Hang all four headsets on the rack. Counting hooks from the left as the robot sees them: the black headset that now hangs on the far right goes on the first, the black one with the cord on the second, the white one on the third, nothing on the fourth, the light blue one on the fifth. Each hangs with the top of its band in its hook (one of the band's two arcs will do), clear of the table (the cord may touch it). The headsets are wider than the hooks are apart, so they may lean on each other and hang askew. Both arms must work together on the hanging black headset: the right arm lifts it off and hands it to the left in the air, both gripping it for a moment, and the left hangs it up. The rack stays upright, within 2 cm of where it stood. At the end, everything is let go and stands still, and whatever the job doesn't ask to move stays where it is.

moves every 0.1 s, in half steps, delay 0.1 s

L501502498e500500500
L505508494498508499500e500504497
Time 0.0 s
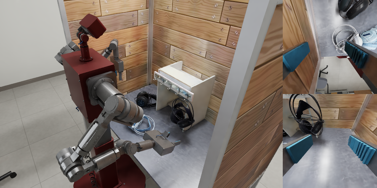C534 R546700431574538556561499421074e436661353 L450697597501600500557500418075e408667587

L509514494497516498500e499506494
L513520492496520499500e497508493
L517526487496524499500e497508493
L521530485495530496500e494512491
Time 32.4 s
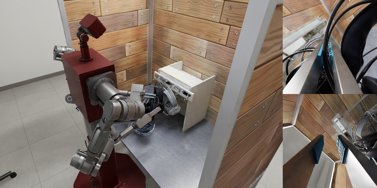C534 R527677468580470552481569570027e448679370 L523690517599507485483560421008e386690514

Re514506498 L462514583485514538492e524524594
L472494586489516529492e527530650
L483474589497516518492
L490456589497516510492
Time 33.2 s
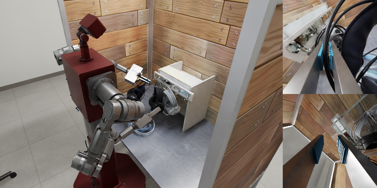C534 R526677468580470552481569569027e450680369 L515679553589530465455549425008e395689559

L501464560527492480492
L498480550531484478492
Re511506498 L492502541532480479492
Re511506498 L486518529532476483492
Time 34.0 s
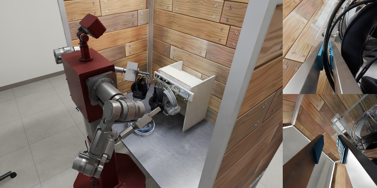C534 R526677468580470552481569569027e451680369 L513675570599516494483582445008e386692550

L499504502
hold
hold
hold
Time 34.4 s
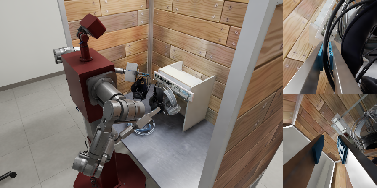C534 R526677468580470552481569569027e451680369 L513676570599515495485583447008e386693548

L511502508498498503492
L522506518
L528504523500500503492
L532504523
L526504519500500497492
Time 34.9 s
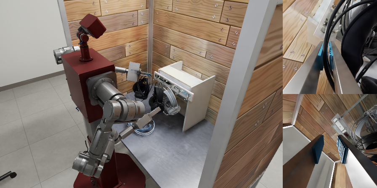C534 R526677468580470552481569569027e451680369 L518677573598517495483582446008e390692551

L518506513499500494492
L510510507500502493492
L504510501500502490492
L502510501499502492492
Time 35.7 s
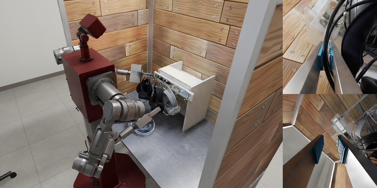C534 R526677468580470552481569569027e451680369 L522680576599509494489584446008e388690558

hold
L500502500500500500520
L500504497500500500520
L499506494500500500510
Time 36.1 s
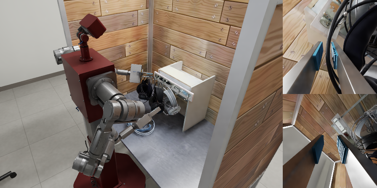C534 R526677468580470552481569569027e451680369 L522680576599509494490583446022e388690558

L499510494
L500506497
hold
hold
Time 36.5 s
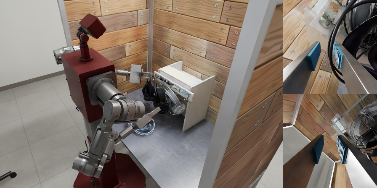C534 R526677468580470552481569569027e451680369 L522680576600508494490583446027e387691557

hold
hold
hold
hold
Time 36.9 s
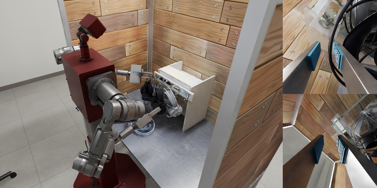C534 R526677468580470552481569569027e451680369 L522680576600508494490583446027e387691557

hold
hold
hold
hold
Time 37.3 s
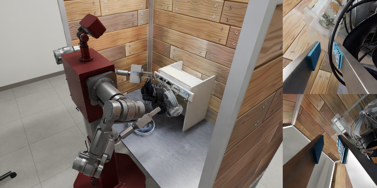C534 R526677468580470552481569569027e451680369 L522680576600508494490583446027e387691557

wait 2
L493502500e494504488
L472506502498498496500e482510467
L449510502496496495500e468514445
L436510506497494493500e463512436
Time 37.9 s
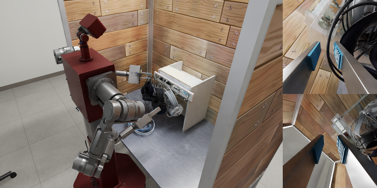C534 R526677468580470552481569569027e451680369 L516681575600506495492584446027e384692551

L441504507500494493500e466508441
L459502505e478504462
L484502501e492500484
hold
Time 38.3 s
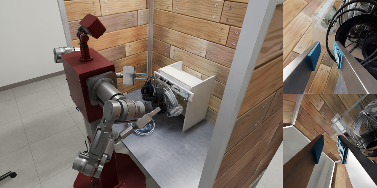C534 R526677468580470552481569569027e451680369 L508682576600503498496584446027e379693542

hold
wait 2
R495508506497494500500
R493516513496488499500
R485534524490476500507
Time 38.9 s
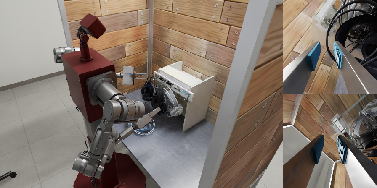C534 R526678468579470554480570568027e453680367 L507682576600503498496584446027e379693542

R477548535483466503507
R477560542479460502508
R477566545480456500506
R478570544478454499508
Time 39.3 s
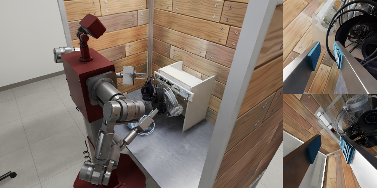C534 R522689477561479576462577552039e463681360 L507682576600503498496584446027e379693542

R481570543477454498507
R483572544478456496509
R484574545476458495507
R483572547474460491509
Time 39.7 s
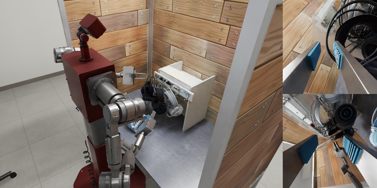C534 R517704487531493595449583523052e483683357 L507682576600503498496584446027e379693542

R483570547473460490508
R481566550469462488510
R482562552468464487508
R478554551465470484507
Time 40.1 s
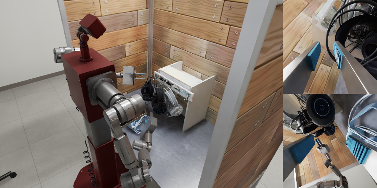C534 R512720498501514599454588488067e503683364 L507682576600503498496584446027e379693542

R478544551461474479505e531510559
R470532552457478481500
R471522550456482478500
R463514547455486480500
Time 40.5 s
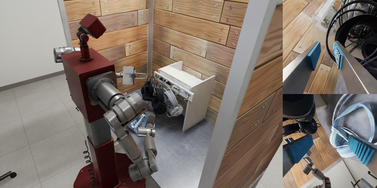C534 R506730508487546588472583452073e510685378 L507682576600503498496584446027e379693542

R464504546454490479500
R464494546454494479500
R466488544454498479500e485480654
R466488537458500482500e480468644
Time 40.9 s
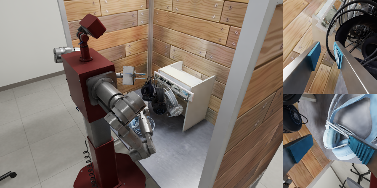C534 R498731518491575565487564424073e509686404 L507682576600503498496584446027e379693542

R467486533463500486500
R480500528477498491500
R487514525491498496500
R497518515
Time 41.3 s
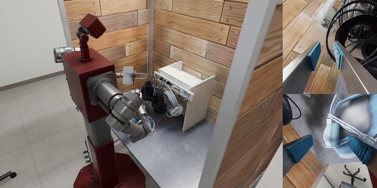C534 R493732524499589545492545411073e505679428 L507682576600503498496584446027e379693542

R499510509e517490507
R500506503e519492501
hold
hold
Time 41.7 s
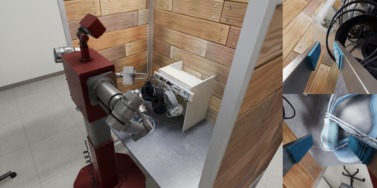C534 R493733526499589545492544411073e506677430 L507682576600503498496584446027e379693542

hold
R499514509
R496526519501498498500
R498534520
R498536520
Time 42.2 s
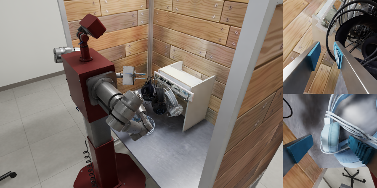C534 R493738529500589545493545411073e505676432 L507682576600503498496584446027e379693542

R499536519e504488515
R499534519e505486516
R502524514
R499516509
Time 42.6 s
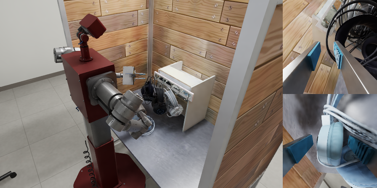C534 R493745532500589545493545411073e505675434 L507682576600503498496584446027e379693542

R499508504502500501460
R500500500500500500460
R500500500500500500460
R500500500500500500460
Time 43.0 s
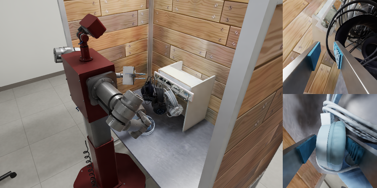C534 R493746533499589546493545411056e504675435 L507682576600503498496584446027e379693542

R500500500500500500460
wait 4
R497486490
R496474482
R492476460
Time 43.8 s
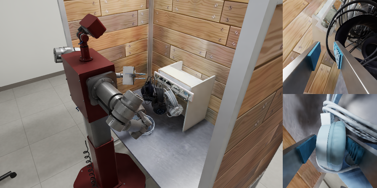C534 R492745532500589545494545411056e505675433 L507682576600503498496584446027e379693542

R489482440
R494488434501498498490e528522441
R499492433504496498490e530522435
R523486440512488494490
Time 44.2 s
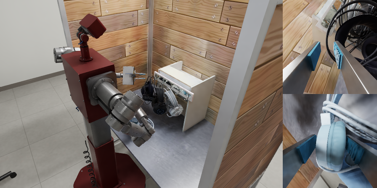C534 R490740519499589546495546411056e510680422 L507682576600503498496584446027e379693542

R539478449518482488490
R556472447524476480490
R567468442528472476490
R571472440527472470490
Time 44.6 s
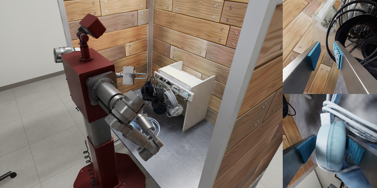C534 R501734506500579562519561423056e519681398 L507682576600503498496584446027e379693542

R567472442526470467490e521482375
R561476446523470465490e510478387
R558478448521474461490
R554480453519474457490
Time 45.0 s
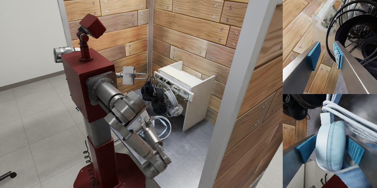C534 R512729496503567575548564440056e524677377 L507682576600503498496584446027e379693542

R553482457516474455490
R551484463514476453490
R546484467514478451490
R546484471510480448490
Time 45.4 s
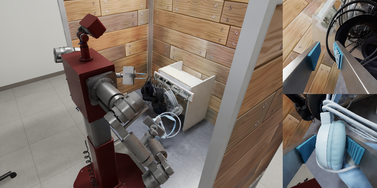C534 R525724487510552585581545462056e522672360 L507682576600503498496584446027e379693542

R544486473508482449490
R542484479504482446490
R545484483502484447490
R544482487500488446490
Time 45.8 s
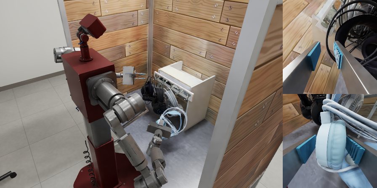C534 R534721482517544588596514474056e515672353 L507682576600503498496584446027e379693542

R545480488498490444490
R537480493496492450490
R535480496496496455490
R528484498496498465490
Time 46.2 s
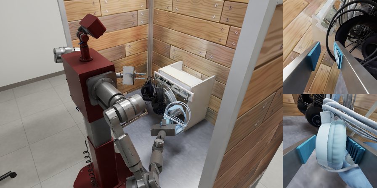C534 R543716480527537589595475482056e508674351 L507682576600503498496584446027e379693542

R520490500496498478490
R513494499498498486490
R507496500499500492490
hold
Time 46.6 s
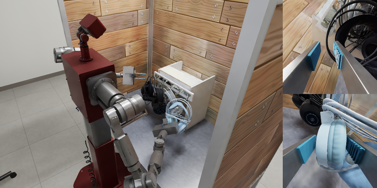C534 R547714480531534589590460484056e506676351 L507682576600503498496584446027e379693542

hold
hold
hold
R513502507
R523504512501502498490
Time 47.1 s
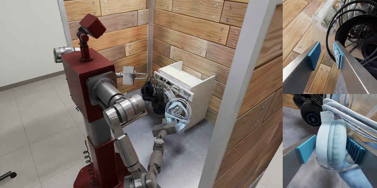C534 R547715481531534589590459484056e506676352 L507682576600503498496584446027e379693542

R532506518
R534506525502502497490
R532502523
R526502522e510510527
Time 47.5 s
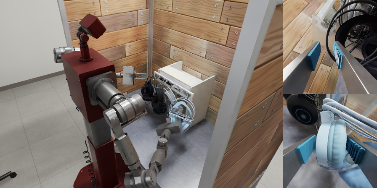C534 R555716485534533588589457482056e505680359 L507682576600503498496584446027e379693542

R520506517504498498490
R513508512507496497490
R509510509508498496490
R505510511508498496490e446530547
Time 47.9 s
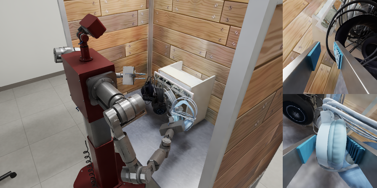C534 R559717488533529590588455482056e500685365 L507682576600503498496584446027e379693542

R505510511508496499490
R507508510508496496490
R506506509507498497490
R503504507506498499490
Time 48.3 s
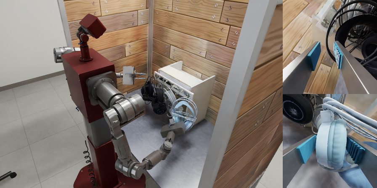C534 R560720490532523592586453482056e492690373 L507682576600503498496584446027e379693542

R502502504
hold
hold
hold
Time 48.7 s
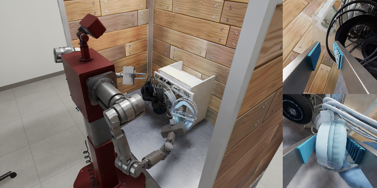C534 R561720490531522592586453482056e491690376 L507682576600503498496584446027e379693542

hold
R500500500500500500519
R500500500500500500519
R500500500500500500513
hold
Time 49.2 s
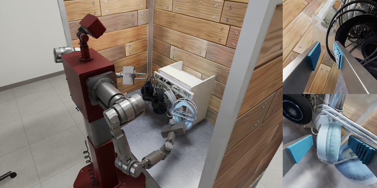C534 R561720490531521593586453482073e491691376 L507682576600503498496584446027e379693542

hold
hold
R495498486
R490494476
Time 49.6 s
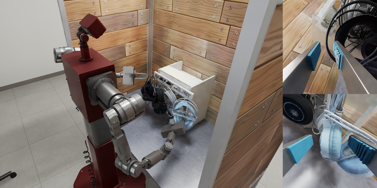C534 R561719490531521593586453482073e491690375 L507682576600503498496584446027e379693542

R484492457
R481490442
R480490439
R479490440
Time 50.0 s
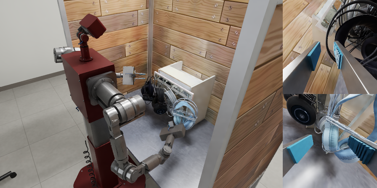C534 R557717481531521593586452481073e487688367 L507682576600503498496584446027e379693542

R482492453
R487494463
R492496477
R495498486
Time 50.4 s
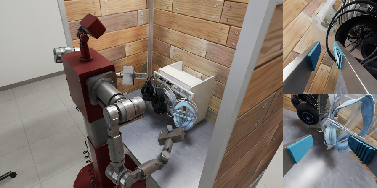C534 R554715471531521593586453481073e482686360 L507682576600503498496584446027e379693542

R497500493
hold
hold
hold
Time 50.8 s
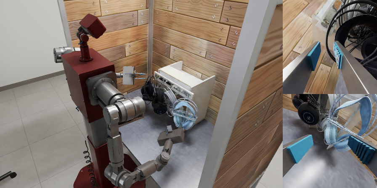C534 R554714470531521593586453481073e481685359 L507682576600503498496584446027e379693542

hold
hold
hold
hold
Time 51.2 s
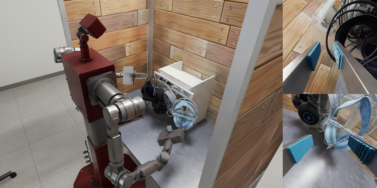C534 R554714470531521593586453481073e481685359 L507682576600503498496584446027e379693542

hold
hold
hold
hold
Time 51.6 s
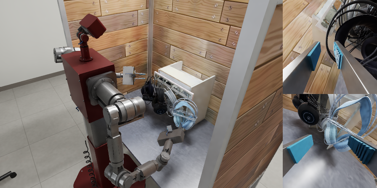C534 R554714470531521593586453481073e481685359 L507682576600503498496584446027e379693542

hold
hold
hold
hold
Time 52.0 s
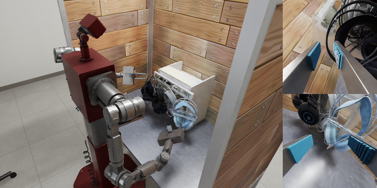C534 R554714470531521593586453481073e481685359 L507682576600503498496584446027e379693542

done
